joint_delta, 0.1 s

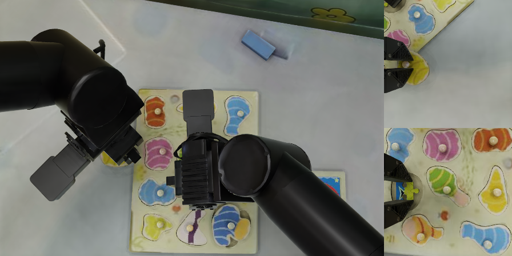R joints -23 -4 58 -59 -81 45 -54, 257 15 15, 0 0 -100, 17 -99 0, 28. L joints -59 29 -108 -76 -80 -45 -30, 299 155 55, -1 -1 -100, 60 80 -1, 11. Camera 157 15 1035, 20 3 -98, 13 -99 0

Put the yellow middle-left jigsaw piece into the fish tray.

R508498493490493492486498 L500500500500500500500497
